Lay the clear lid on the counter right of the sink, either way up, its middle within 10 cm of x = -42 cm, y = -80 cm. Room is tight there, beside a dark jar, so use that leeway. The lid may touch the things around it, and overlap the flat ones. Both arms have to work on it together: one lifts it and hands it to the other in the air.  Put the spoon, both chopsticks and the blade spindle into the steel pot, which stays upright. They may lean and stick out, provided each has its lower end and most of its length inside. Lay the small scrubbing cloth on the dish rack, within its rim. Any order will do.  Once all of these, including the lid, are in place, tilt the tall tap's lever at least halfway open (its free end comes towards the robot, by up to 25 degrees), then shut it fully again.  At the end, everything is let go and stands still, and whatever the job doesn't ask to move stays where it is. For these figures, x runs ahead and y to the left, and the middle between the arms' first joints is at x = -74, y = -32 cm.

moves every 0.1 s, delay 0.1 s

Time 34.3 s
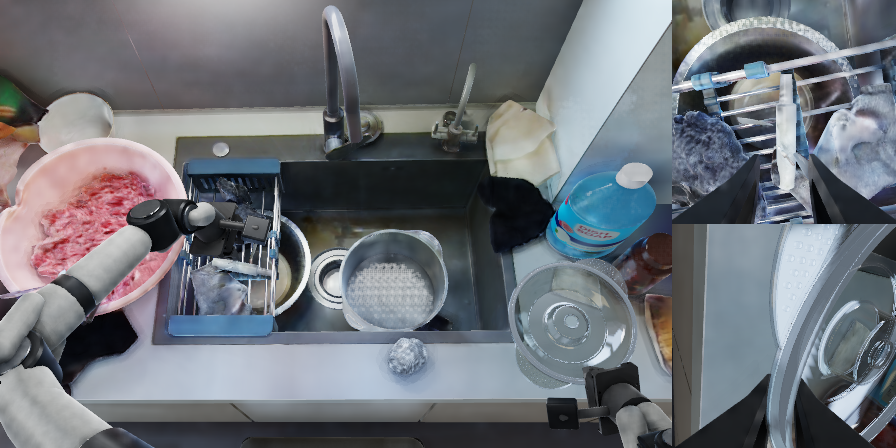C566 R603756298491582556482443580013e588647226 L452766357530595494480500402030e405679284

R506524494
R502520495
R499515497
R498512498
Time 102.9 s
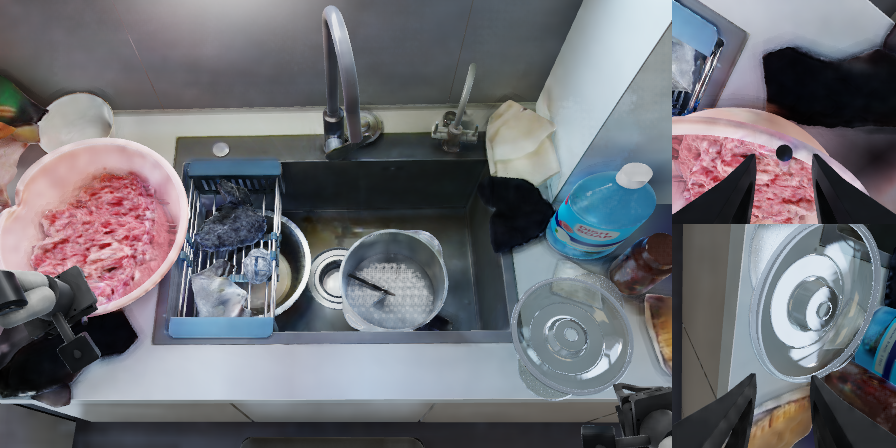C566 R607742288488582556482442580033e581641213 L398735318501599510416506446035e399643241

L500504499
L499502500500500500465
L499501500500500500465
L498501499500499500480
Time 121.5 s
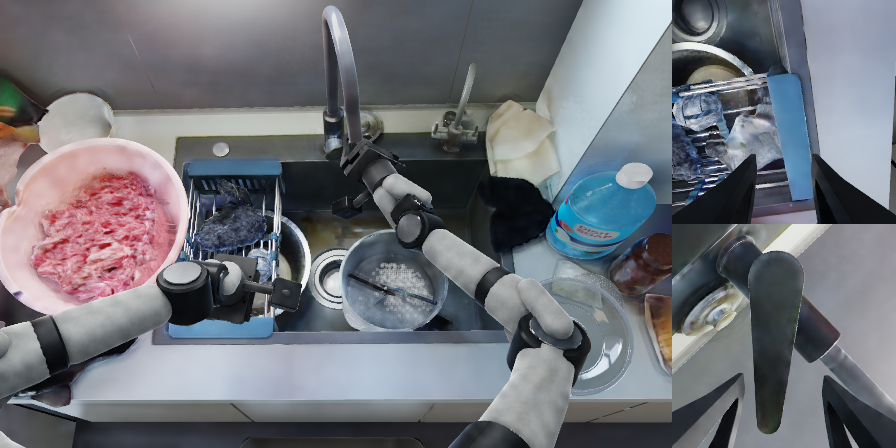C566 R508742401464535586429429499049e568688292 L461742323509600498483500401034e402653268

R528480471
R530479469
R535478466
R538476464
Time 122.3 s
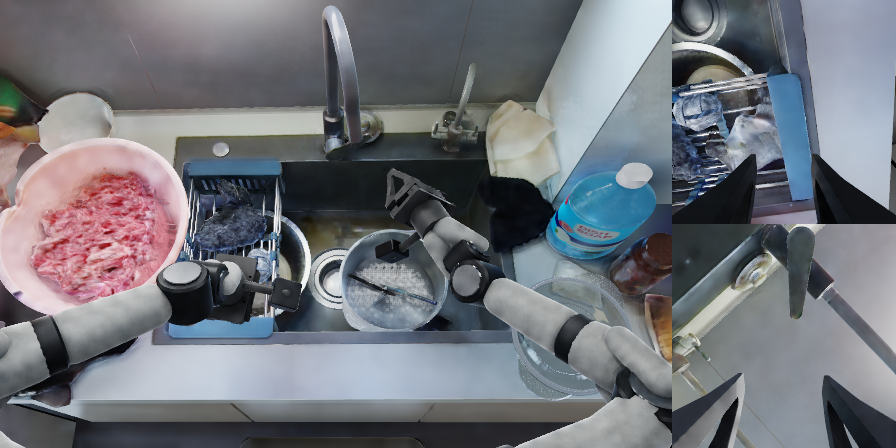C566 R527729376466536587428431500049e586671273 L461742323509600498483500401034e402653268

R503496501
R501496501
R501496501
R501496501
R501497500
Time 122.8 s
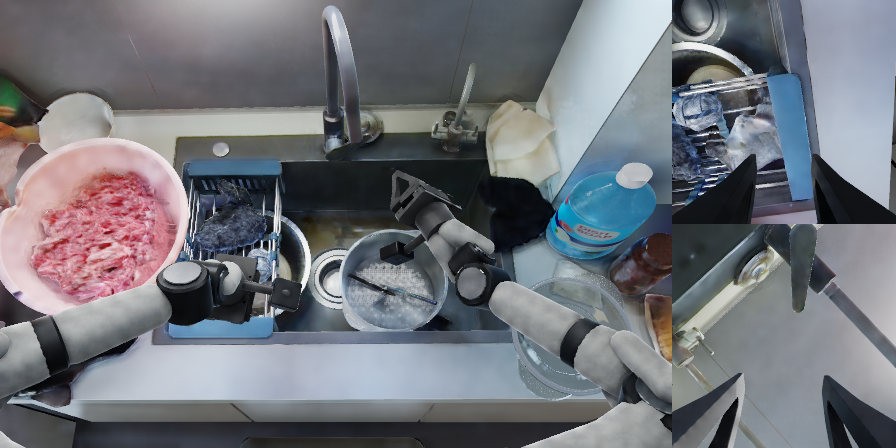C566 R528729377466535587428431500049e587670272 L461742323509600498483500401034e402653268

hold
hold
hold
hold
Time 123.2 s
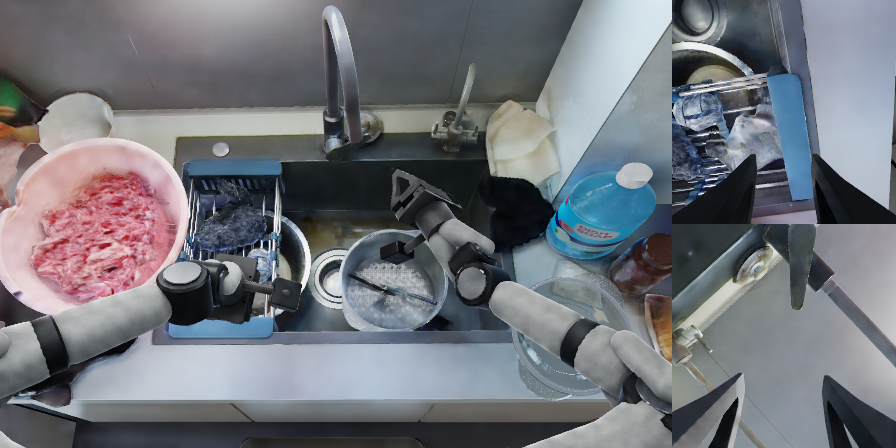C566 R528728376466535587428431500049e587670272 L461742323509600498483500401034e402653268

hold
hold
hold
hold
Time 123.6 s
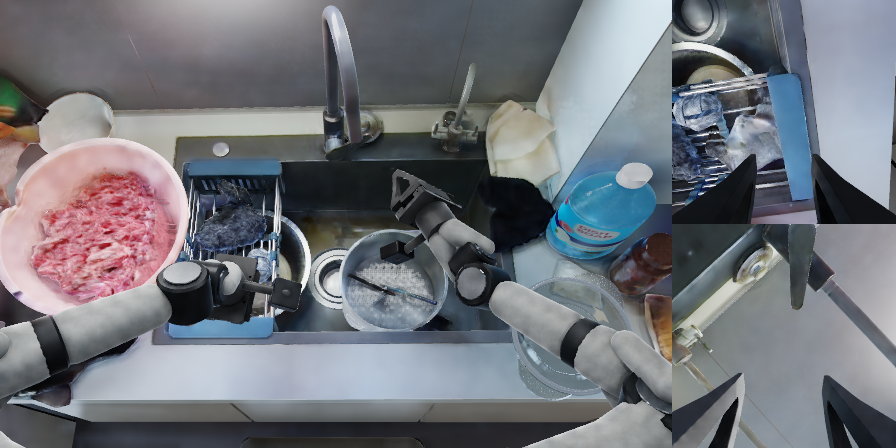C566 R528728376466535587428431500049e587670272 L461742323509600498483500401034e402653268

hold
hold
hold
hold
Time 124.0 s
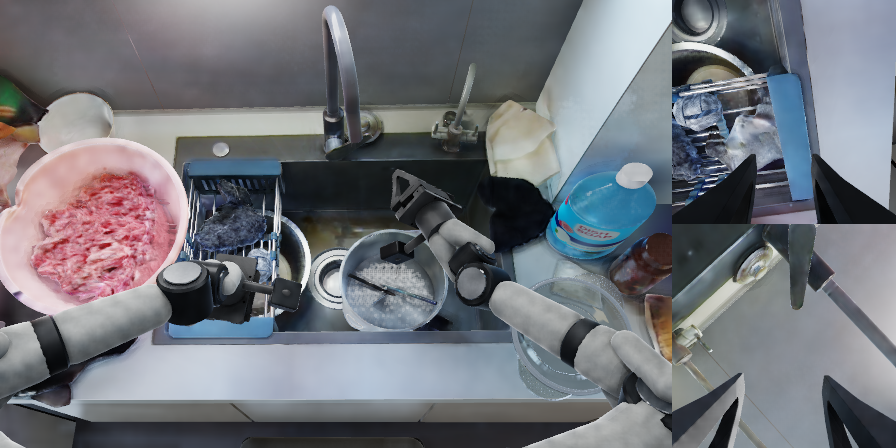C566 R528728376466535587428431500049e587670272 L461742323509600498483500401034e402653268

hold
hold
hold
hold
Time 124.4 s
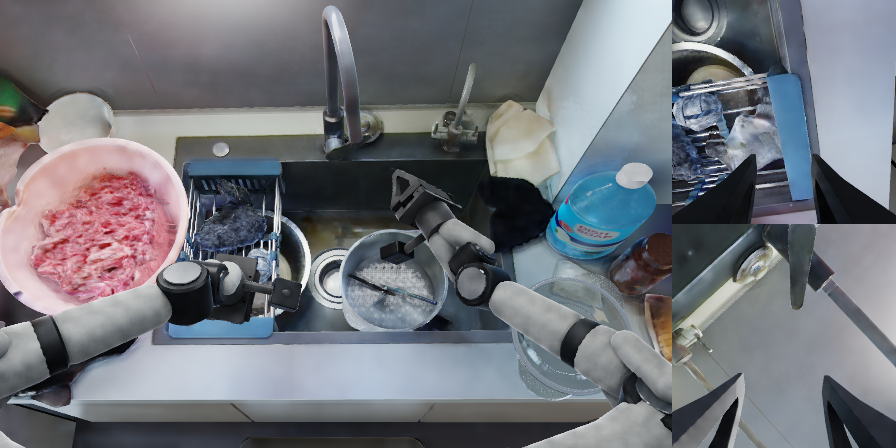C566 R528728376466535587428431500049e587670272 L461742323509600498483500401034e402653268

done
